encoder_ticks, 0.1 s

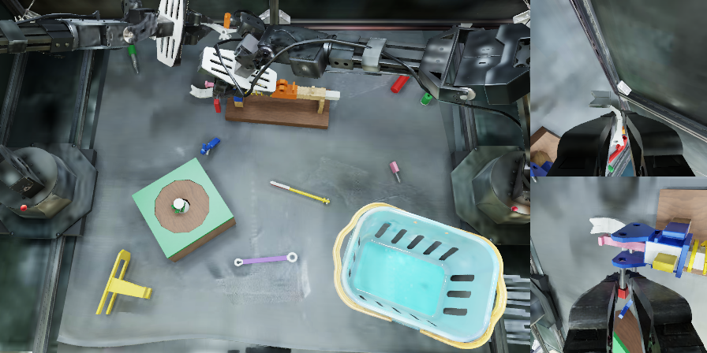R joints -21 33 -16 8 42 70, 192 110 92, 9 50 -86, -6 -86 -50, 4. L joints 46 2 38 -28 -4 -76, 338 137 122, 58 -54 -61, 59 -23 77, 5. Camera -248 -5 862, 32 2 -95, 2 -100 -2
1807,2421,1871,2137,2525,2844,4,2568,2074,2483,1732,2002,1178,5

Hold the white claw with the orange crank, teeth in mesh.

1807,2421,1871,2137,2525,2844,0,2522,2057,2515,1407,1901,1481,0
